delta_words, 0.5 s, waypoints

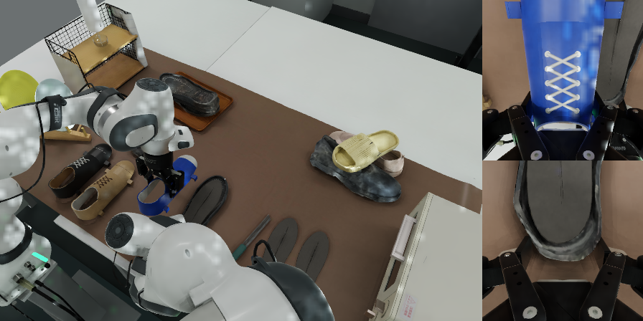R -178 947 405, 17 93 34, 89 0 -45, 68. L -224 843 524, -9 98 -19, 89 -1 -45, 70. Camera 965, 0 80 60, 100 -1 0

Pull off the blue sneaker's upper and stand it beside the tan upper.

R up 4 tipaway 0 open 15 L left 38 down 8 near 10 tipaway 1 close 40
